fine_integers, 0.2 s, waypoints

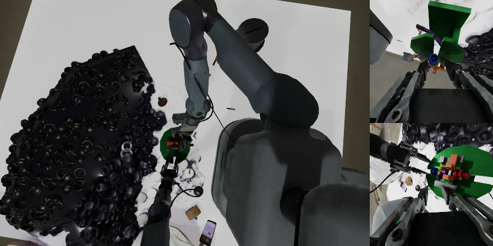R 256 -72 212, 11 63 -77, 37 -74 -56, 34. L 299 -3 176, -4 -82 -58, 95 15 -28, 40. Camera 246 -89 1187, 2 -12 -99, -99 -16 0
25574,-7246,21152,-24354,-4224,-3034,3362,29877,-270,17577,14308,19367,-10388,4025

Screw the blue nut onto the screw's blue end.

25585,-7225,21172,-24325,-4387,-2951,3427,29018,-622,18044,14960,18623,-8798,4138
